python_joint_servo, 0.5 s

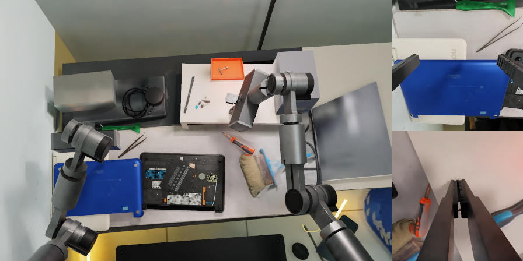R joints 153 -109 -66 -42 -16 94 -66, 539 -124 87, 11 24 -97, 92 -39 1, 3. L joints -118 -100 119 -102 0 127 -30, 444 280 127, 11 5 -99, 0 -100 -5, 92. Camera 159 8 1310, 26 -1 -97, -7 -100 0
right.servo_j([2.665, -1.904, -1.153, -0.736, -0.286, 1.649, -1.149])
right.gripper.move(0.003)
left.servo_j([-2.066, -1.744, 2.078, -1.779, -0.001, 2.219, -0.524])
left.gripper.move(0.092)

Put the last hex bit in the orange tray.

right.servo_j([2.695, -1.914, -1.159, -0.810, -0.289, 1.742, -1.154])
right.gripper.move(0.000)
left.servo_j([-2.051, -1.741, 2.081, -1.797, 0.007, 2.211, -0.529])
